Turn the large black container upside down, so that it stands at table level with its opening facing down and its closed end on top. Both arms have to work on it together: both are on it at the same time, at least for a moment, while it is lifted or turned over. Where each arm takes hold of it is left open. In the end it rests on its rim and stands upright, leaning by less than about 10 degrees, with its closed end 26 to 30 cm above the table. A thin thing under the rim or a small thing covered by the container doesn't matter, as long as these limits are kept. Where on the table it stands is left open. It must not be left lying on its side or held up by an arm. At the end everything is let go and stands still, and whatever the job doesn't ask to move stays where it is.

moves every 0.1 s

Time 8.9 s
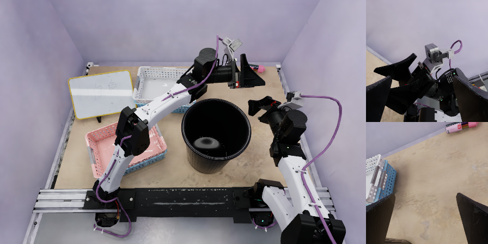C561 R578662364496516599591542497092 L566630362600496503499420440093

R502501498497500504500 L489499505497497503495
R503503497495500507500 L479498510494495506495
R504504494492500512500 L466497514491492509500
R504501493491499515500 L453485517490489509500
R501496494492499515500 L452472515493489506500
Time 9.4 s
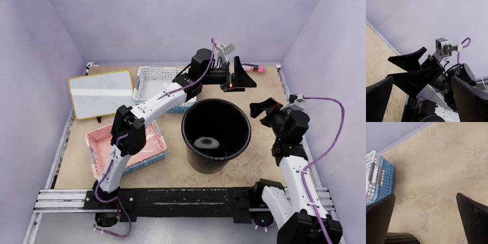C561 R580667361497525597586550490092 L559638366599509509512414451088

R499492494493498516500 L450467512493488506500
R497492494492497517500 L452472508491488507500
R497493495493498514500 L461484504490490507500
R497494493492498515500 L459492505487489508500
R494494491492497517500 L455496506485488509500
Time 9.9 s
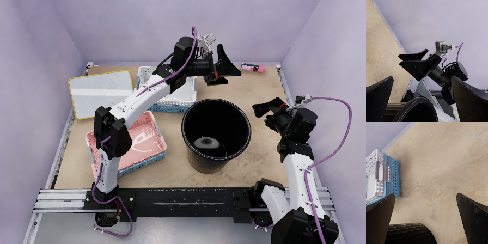C561 R581668358492534594576563483092 L544633371596520520527411463088

R496492493494498514500 L463496503488490507500
R496492492493498515500 L460493502487489508500
R493493491492498516500 L458491499486488508500
R493493489491498518500 L454495497483486509500
R493493487491499519500 L451496497482485510500
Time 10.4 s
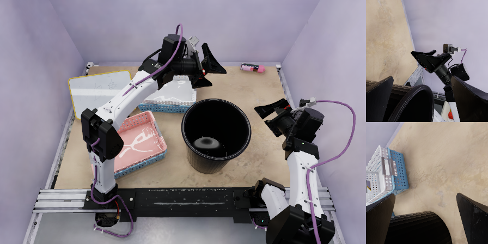C561 R581669355487543589563573474092 L531636374589537528542410485088

R491494486490498519500 L452500495481484510500
R489494486490497519500 L454504493481484510500
R488493486491497519500 L457507490480484510500
R487493485491497519500 L458508488479484510500
R486493484491498519500 L460509487479484510500
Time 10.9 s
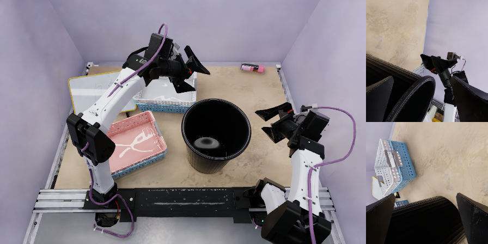C561 R579671349478551583547580463092 L516640373577556532554417515088

R486492484491498519500 L461510485479484510500
R485492485491498518500 L463510482479484510500
R485492484491498519500 L464509480479485509500
R484492484491498519500 L466509478479485509500
R484492484491498519500 L468510476478484509500
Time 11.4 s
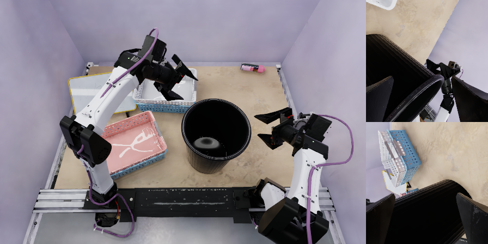C561 R576672344470555578532583454092 L506646369564571529559430541088

R484491484491498519500 L470512474477484509500
R483490483491498519500 L472512472477484509500
R483490483491498519500 L475512471477485508500
R482490482491498520500 L476512470476484508500
R482490483491498520500 L480512468476485507500
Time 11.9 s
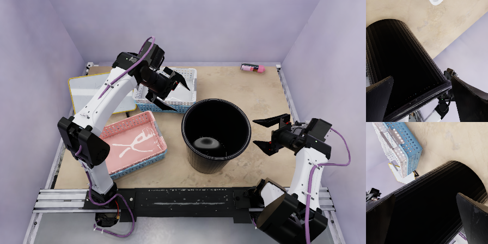C561 R572674337458559570514580441092 L498654360550585515556454569088

R482489483492499519500 L482511468477485507500
R485488487495499515500 L486505474482488505500
R486488489496499514500 L489503476484490504500
R487488490496499513500 L492501478486491503500
R487489490496499513500 L493502478487492502500
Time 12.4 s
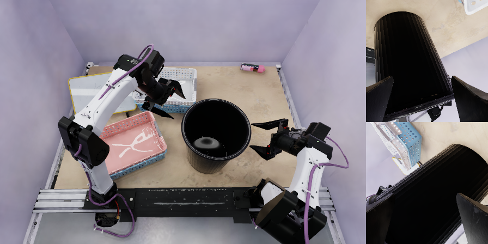C561 R569674333451558565503576435092 L495659354543590503549474583088

R488490491497499512500 L494501479488493502500
R490490493498499510500 L495497482490495501500
R490491494498499510500 L496495483491495500500
R490491494498498510500 L497496482491496500500
R490491493498499510500 L498497481490496499500
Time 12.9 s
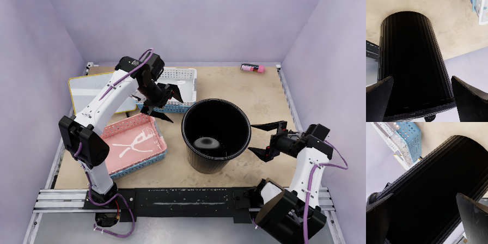C561 R567673331448558563499573432092 L493661352540592498544483588088

R490492493498499510500 L499497480490496499500
R491492494499499508500 L499495482492497499500
R492492496500498507500 L500492484494498498500
R493492496500498507500 L500490486496499498500
R493492497501498506500 L500490486496500498500
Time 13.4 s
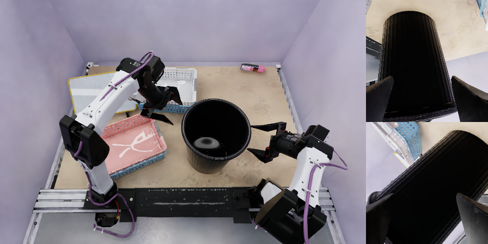C561 R566673330446558562496571430092 L493663350539592494542488590088

R494492497501499506500 L500490486496500498500
R494492498501499505500 L500490486496500498500
R494492498501499505500 L501490487497500498500
R494492498501499505500 L501490487497500497500
R494492498501499505500 L501490487497500497500
R494492498501499505500 L500490488497500497500
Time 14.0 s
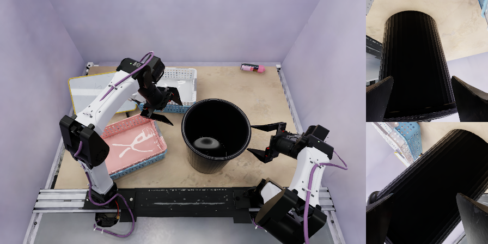C561 R566673330446557562496571430092 L493663350539592494542489590088

R494493498501499505500 L500489488497500497500
R496494498501499504500 L500489489497500497500
R497496499 L500489489498500498500
R499497499 L500489489498500498500
R500498500 L500489489498500498500
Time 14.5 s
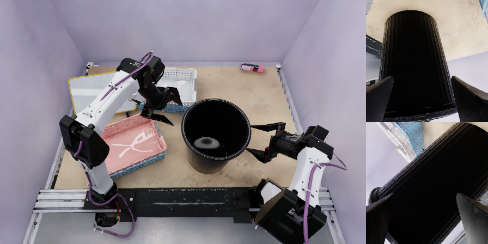C561 R565672330443555561493571430092 L493663350539592493542489590088

L500489489498500498500
L500490489498500498500
L500490490498500498500
L500492492
L501496494
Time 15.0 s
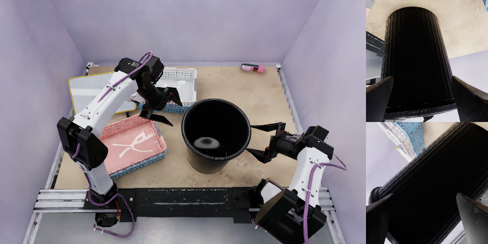C561 R564672330443554562493571430092 L493661348540592493541489590088

L501497496
L501497496
L501497496
L501497496
L501497496
R498499498499500502500 L501501491494498499500
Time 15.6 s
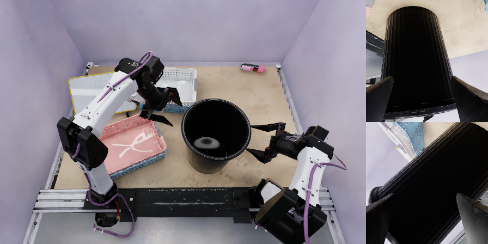C561 R564672330442554561493572430092 L493661348540591492541489591088

R495499495497500505500 L501505487490496500500
R492500491495500508500 L502511481484494501500
R490501488493500510500 L502515478480492501500
R488502487492500511500 L503517477477491501500
R486503485491500512500 L504519477475490501500
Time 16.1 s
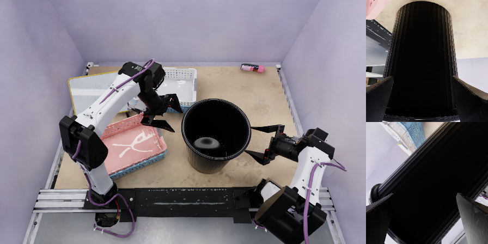C561 R563671327439552559488568427092 L494665342541589480534506594088

R485504485491500512500 L506518478475490501500
R485505484490500513500 L506520478474490501500
R480505487491500511500 L512519480476491501500
R476504490492500510500 L517518483479492501500
R476503493494500507500 L520513488484495500500
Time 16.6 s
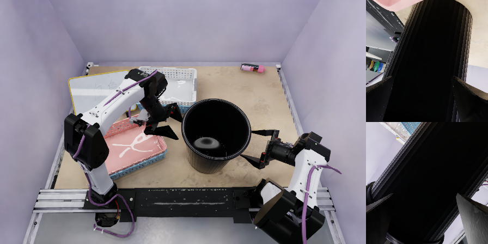C561 R557671323433550555482560422092 L497669334543583464525527593088

R479502498496500506500 L520510492489496500500
R488501501496502506500 L519506497492498497500
R492502501496502507500 L519502500494498494500
R492501498496500508500 L520499501495500492500
R491499496497498508500 L523497500496501490500
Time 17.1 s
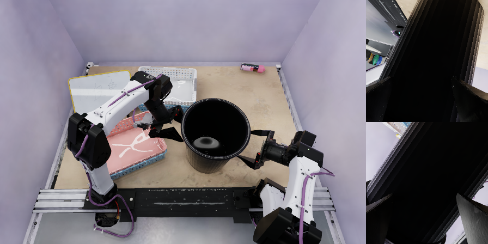C561 R553670323432549555478558422092 L500669332545580461523532592088

R489498494498497508500 L525495498496502488500
R489498494498497507500 L525495498497502488500
R489497493498496508500 L527493498497503486500
R488497493499496508500 L529491497497504485500
R488496492499496508500 L531490496497505483500
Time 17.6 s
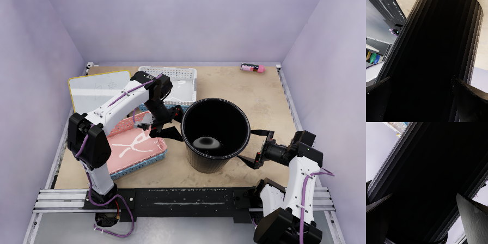C561 R553670323431548554477556421092 L501669333545580461521533592088

R487495491500495508500 L533488495497505482500
R486495491499495509500 L535486494497506480500
R487495491500495509500 L536485493497506480500
R487496491500495508500 L535485493497506480500
R487496491500495508500 L535485493497506480500
R487496491500495508500 L535485493497506480500
R487496491500495508500 L535485493497506480500
R487496491500495508500 L535485493497506480500
R487496491500495508500 L535485493497506480500
R487496491500495508500 L535485493497506480500
R487496491500495508500 L535485493497506480500
R485483497505495511500 L532474494500507473500
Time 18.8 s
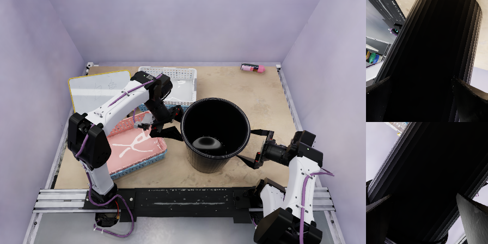C561 R553669323431547555476556421092 L501669333546580461521533592088

R484471502510495513500 L529463494503508467500
R479460501517493512500 L522452495507508462500
R476451498523491511500 L517441493510508458500
R475448494526489510500 L513436489512509458500
R476450492527488509500 L511436486513510460500
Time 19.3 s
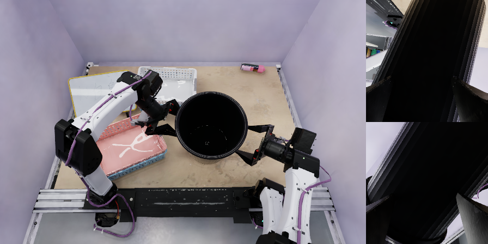C561 R549661325431539561478569431092 L498663336558576470525518595088

R479456491527488507500 L512442484514512462500
R481461490528488504500 L512448483514513464500
R483465490528489501500 L512452482515514466500
R484466489529490499500 L511453482516516467500
R485468489531491497500 L511454481518517467500
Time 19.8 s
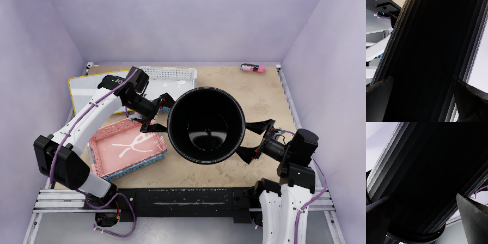C561 R544649323426519565482587455092 L494651336573567485530489595088

R486470489532492496500 L510455480519518468500
R488472490532493494500 L510456479520518468500
R490473491533494493500 L509456478521518469500
R491474492533495492500 L509457478522519470500
R492477493533496492500 L508458478522519471500
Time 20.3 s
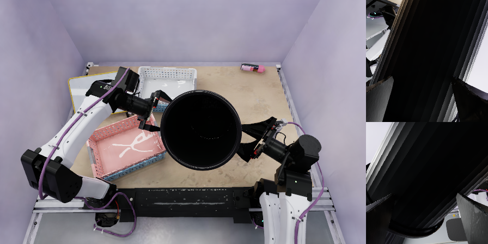C561 R541642319423505563489597479092 L492645335582557494532463587088

R493479494533497491500 L508460478523520471500
R494481496533498490500 L507461477524520472500
R495482497533499489500 L507462477525521473500
R495482498533500489500 L506463477526521474500
R496484500532501489500 L506463477526521474500
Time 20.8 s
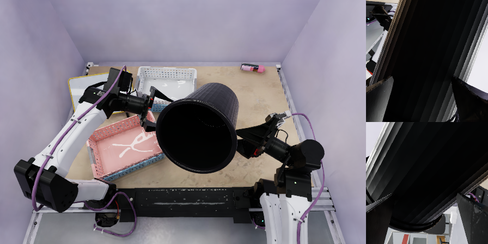C561 R538636315418495556501599511093 L491639335590543500531436570089

R497484502532502488500 L505464476527521474500
R498484504531502488500 L505464476527521474500
R498484506531502487500 L504464475528522475500
R498485507530502486500 L503463476529522475500
R498486508530502485500 L502464475530522476500
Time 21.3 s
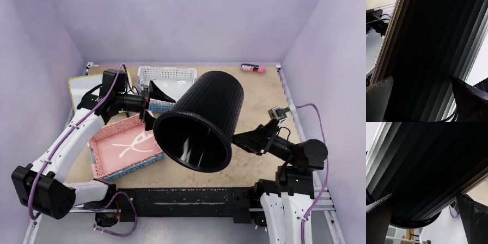C561 R536632314414492550513592538093 L491635335596529503524416548089

R498489509529502484500 L502466475530522477500
R498491511527502484500 L501469476530522479500
R498494512525502484500 L501473477528521481500
R498497513523502485500 L501476477526520483500
R498500513521502485500 L501480478524518485500
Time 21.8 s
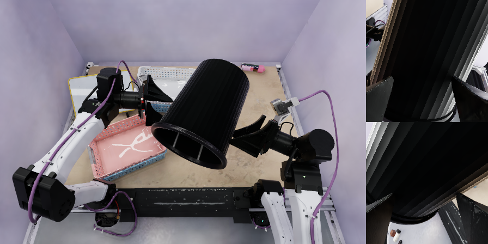C561 R534629312409495542525575562093 L490630335599514501514403521089

R498501513520501485500 L501482479523517486500
R498503513519501486500 L502484480522516487500
R499504513518500486500 L502486481521515488500
R499506512517499486500 L503488482520514490500
R499507512516498486500 L504489484519513491500
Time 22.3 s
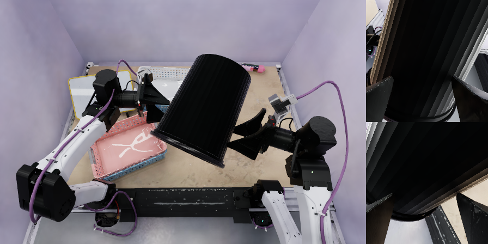C561 R533628312407502536530557576093 L489629334600504497504400499089

R499507513515498487500 L504493486516512492500
R499507513513497489500 L505498488513511494500
R499507513510499491500 L506500489509510495500
R499504513508499493500 L506500490507508497500
R498501513508500494500 L507501491505507497500
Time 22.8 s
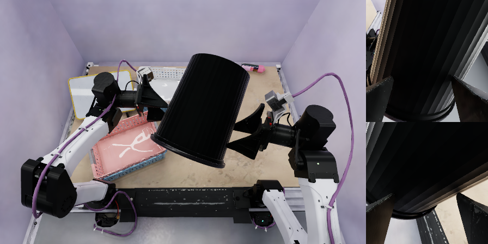C561 R533628313405507531531547583093 L489630334600500492499401489089

R499500513507501495500 L507501492503506498500
R499500513506502496500 L507501492503506498500
R499501512506502497500 L508500493502506499500
R499500512506503498500 L508499493502505499500
R499500512506503498500 L508499493502505499500
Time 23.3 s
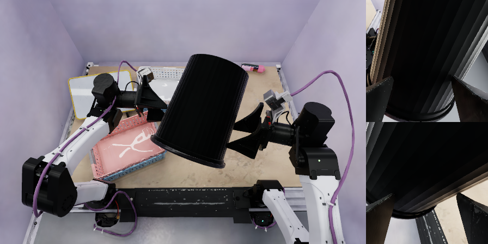C561 R533629313405509529530546584093 L488630333600499491498401488089

R499499513506503498500 L508499494502505499500
R499499513506503498500 L508499494502505499500
R499499513506503498500 L508499494502505499500
R499500513506503498500 L508499494502504499500
R500505511510500495500 L509497494507504497500
R500510508513497492500 L509494495513504495500
R500511509516495490500 L509497497515504494500
R499509510516493490500 L510500498515503494500
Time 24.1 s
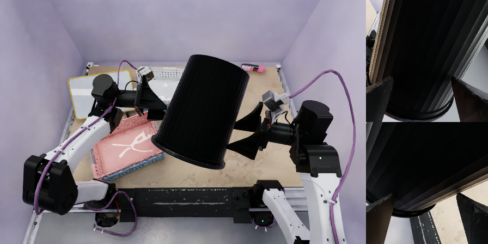C561 R533630314404512527530538588093 L488630333599497489495402481089

R499508510516492490500 L511504499515502494500
R498507509516490491500 L511505500514502494500
R498507508517490492500 L512505501515501494500
R498507507518489492500 L513506502515501494500
R498506506519488493500 L514507503516500494500
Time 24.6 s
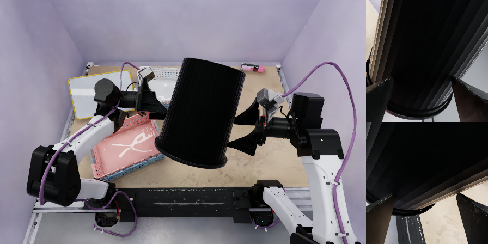C561 R534633318404519522526524594093 L489634334599496486492405469089

R498505506519488494500 L516509504517499494500
R498507507520488494500 L518512506519499494500
R498507507521488495500 L520515508520498495500
R499507509523489495500 L522519510521498495500
R499506510524489496500 L524523510522497496500
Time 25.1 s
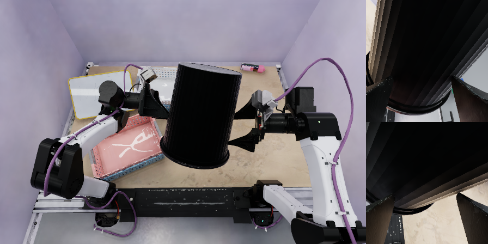C561 R536638322405527517520506598093 L490640335599496483489412453089

R499507509523490497500 L526526510521498497500
R500508510521491498500 L527527508520498499500
R499506508520492499500 L528527506519499499500
R498506509519492501500 L528528506518500500500
R497507509519493503500 L527528506517500501500
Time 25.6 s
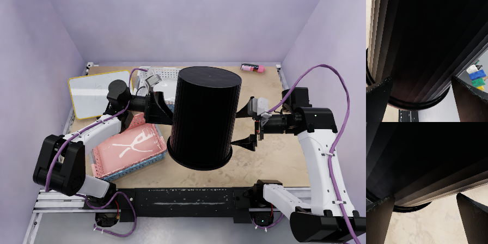C561 R540645325408536518514488598093 L494648336598499480487423438089

R497506509518494504500 L527527506517501502500
R496504508518494505500 L527525505518502502500
R496501509519495505500 L527522504519503502500
R495500509520495505500 L526522502519504501500
R495501508519495506500 L525522500519506501500
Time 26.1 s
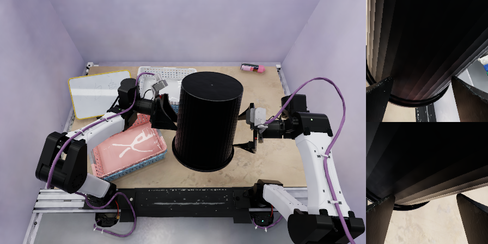C561 R543653326411540521513477597093 L497655336597504477486431429089

R494500508519495506500 L525521499519507501500
R494500508519495507500 L525520497519509501500
R493500507519496507500 L525520496519510501500
R493500506519496507500 L525519494519511500500
R493500505518496507500 L525519492518513499500
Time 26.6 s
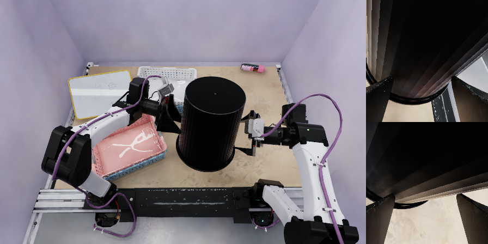C561 R546661327414542529513464592093 L501662338596511473484443420089

R493499505518496507500 L525517490517514498500
R493500505518497508500 L526516490517515498500
R493501504518497507500 L526514488516517497500
R492500503518498507500 L527513487516518496500
R492500502517498507500 L528511486514519495500
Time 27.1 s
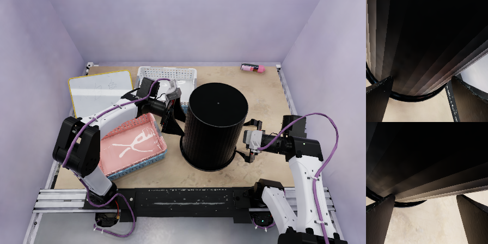C561 R550669327418542539516452586093 L504669340593519467479454414089

R491502500516499506500 L528511484512520494500
R492503500515500506500 L529509482511520494500
R489502497516498506500 L534506487511519492500
R486500496516495506500 L537502491511518490500
R484493497516492507500 L535497491509516489500
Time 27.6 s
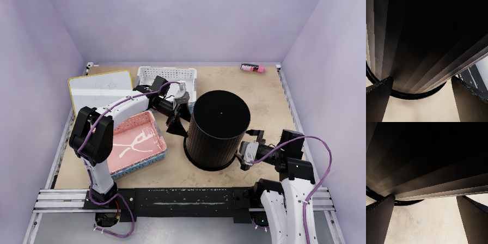C561 R553677326426542553523442578093 L509676342588526460470465411089

R480494498512489508495 L530499488505513489500
R477495496510486510495 L525500483502511490500
R476496495509486510500 L524502482501511490500
R476496494508485510500 L523503481500511490500
R476492493508485510500 L523501481499511489500
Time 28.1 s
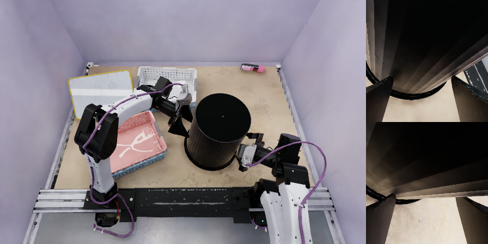C561 R554681327428542555525441577090 L510680343587528460470466411089

R476491493507485510500 L523500480499511489500
R476490493508485510500 L522499480499511489500
R476492492507485510500 L522500480499511489500
R475493492507485510500 L522500479499511489500
R475492492507485510500 L521500479498510489500
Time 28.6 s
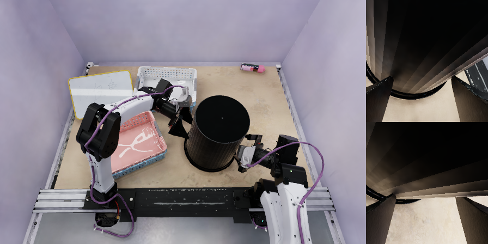C561 R553684326428542554525442578090 L510683343587529459470465411089

R476490492508485510500 L522497479499510489500
R476486493508485510500 L522494480499510489500
R476484494509485510500 L523491482500510488500
R477483494509485510500 L523490482500511488500
R477483494509485510500 L523490482500511488500
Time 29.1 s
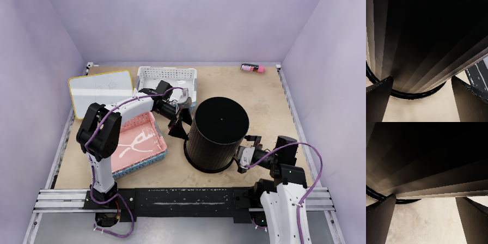C561 R553686326427543554525443578090 L509685342586529459470464412089

R476483494509485510500 L523490482500510488500
R476483494509485510500 L523489482500510488500
R477483494508486510500 L523489482500510488500
R476483494508486510500 L523489482500510488500
R476483494508486510500 L523489482500510488500
R476488494509485510500 L523494482500510488500
R476493494509485510500 L522499482500510488500
